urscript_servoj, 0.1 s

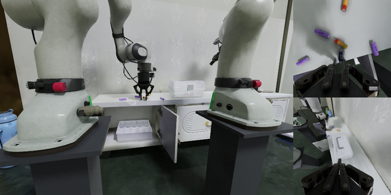R joints -122 29 83 -120 7 110 -112, 427 -552 588, 19 59 -79, 95 -31 0, 0. L joints -22 20 -17 -140 13 157 -34, 356 -6 345, -2 1 -100, -28 -96 0, 30. Camera -405 121 498, 96 -19 -19, -19 -98 0
servoj([-2.1298, 0.5061, 1.4490, -2.0957, 0.1226, 1.9279, -1.9536]) # right
rq_move(255) # right
servoj([-0.3916, 0.3442, -0.2935, -2.4522, 0.2322, 2.7402, -0.6008]) # left
rq_move(168) # left

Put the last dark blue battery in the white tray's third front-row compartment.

servoj([-0.4076, 0.3550, -0.2778, -2.4455, 0.2509, 2.7591, -0.6167]) # left
rq_move(167) # left
